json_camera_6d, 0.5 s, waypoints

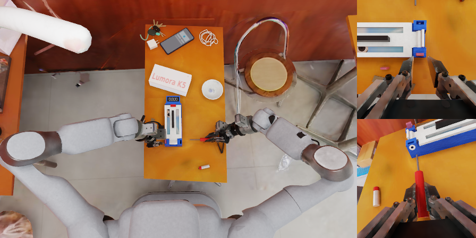R 129 95 1369, -74 31 60, -1 -90 44, 16. L -71 97 1322, 42 23 88, 1 97 -25, 25. Camera 1391, 0 -25 -97
{"right": {"position": [0.129, 0.095, 1.369], "rotation": [-0.670, -0.321, -0.669, -0.013, -0.896, 0.443], "gripper": 0.016}, "left": {"position": [-0.071, 0.097, 1.322], "rotation": [0.906, -0.117, -0.407, 0.011, 0.967, -0.254], "gripper": 0.025}}

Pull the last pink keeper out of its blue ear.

{"right": {"position": [0.129, 0.095, 1.369], "rotation": [-0.671, -0.320, -0.669, -0.014, -0.896, 0.443], "gripper": 0.000}, "left": {"position": [-0.060, 0.104, 1.349], "rotation": [0.906, -0.117, -0.407, 0.011, 0.967, -0.254], "gripper": 0.026}}
